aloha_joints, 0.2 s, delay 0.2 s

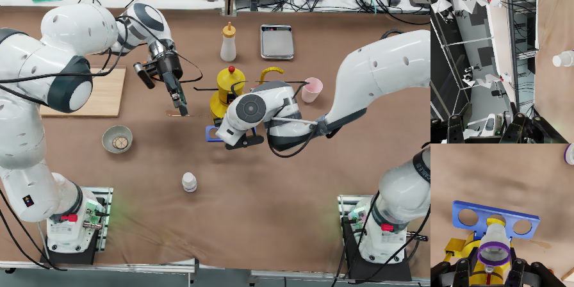R joints 4 14 63 -130 -57 140 -86, 281 -15 178, 41 10 -91, -25 97 -1, 50. L joints -55 22 31 -111 -61 58 -113, 233 136 325, -93 -33 -14, 19 -14 -97, 60. Camera -285 17 1158, 44 2 -90, 3 -100 -1
[-0.968, 0.378, 0.540, -1.946, -1.062, 1.015, -1.974, 0.71, 0.066, 0.237, 1.100, -2.272, -1.000, 2.437, -1.493, 0.59]

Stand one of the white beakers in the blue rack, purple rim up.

[-0.968, 0.378, 0.540, -1.946, -1.062, 1.015, -1.974, 0.71, 0.110, 0.266, 1.073, -2.285, -1.108, 2.423, -1.391, 0.12]
